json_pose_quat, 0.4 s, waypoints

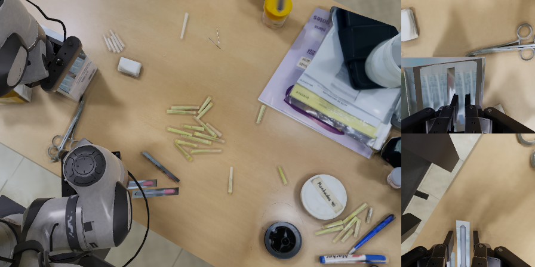R 233 173 12, 0 1 -100, 84 55 0, 30. L 382 429 95, 0 0 -100, -100 0 0, 12. Camera 240 -39 1095, 18 10 -98, 48 -87 0
{"right": {"position": [0.233, 0.173, 0.012], "rotation": [0.001, -0.474, -0.880, -0.003], "gripper": 0.030}, "left": {"position": [0.382, 0.429, 0.095], "rotation": [0.000, -0.707, 0.707, 0.000], "gripper": 0.012}}

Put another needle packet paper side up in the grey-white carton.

{"right": {"rotation": [0.000, -0.474, -0.880, -0.003]}, "left": {"rotation": [0.001, -0.706, 0.708, 0.002], "gripper": 0.003}}
